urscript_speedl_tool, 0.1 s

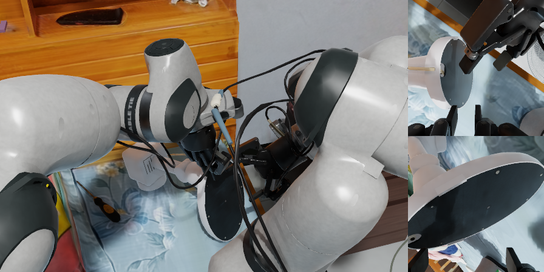R 80 823 706, -78 59 -20, 61 67 -43, 89. L 18 751 683, 25 97 6, 75 -15 -65, 24. Camera 915, 0 68 73, 100 0 0

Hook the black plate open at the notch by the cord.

speedl(in_tool([0.007, -0.056, 0.041, 0.02, -0.02, -0.01]), a=5) # right
rq_move(0) # right
speedl(in_tool([0.000, 0.000, 0.000, 0.00, 0.00, 0.00]), a=5) # left
rq_move(185) # left
